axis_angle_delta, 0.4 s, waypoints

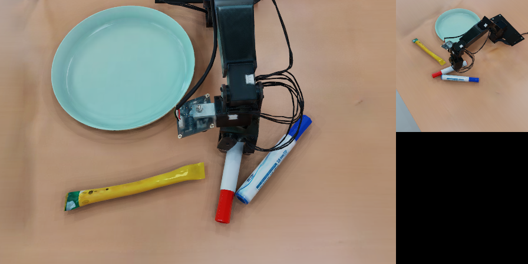R 192 4 16, 16 -2 -99, -18 -98 -1, 17. Camera 327 -23 396, -38 -2 -93, 3 100 -4

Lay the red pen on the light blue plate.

position: -0.4 -0.4 2.4; rotation: 0.01 0.98 -0.21 3.9; gripper: 0.0
